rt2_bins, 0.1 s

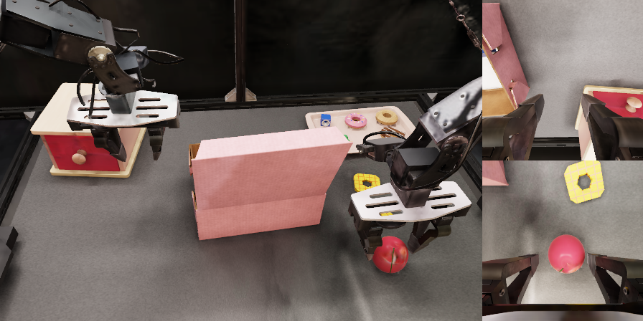R -4 -187 43, 0 0 -100, 8 -100 0, 62. L 160 180 109, 25 -2 -97, 4 100 -1, 43. Camera -314 55 530, 73 -6 -69, -8 -100 0

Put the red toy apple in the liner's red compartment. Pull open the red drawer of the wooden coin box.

0 128 128 126 128 128 128 1 131 139 127 128 124 125 78
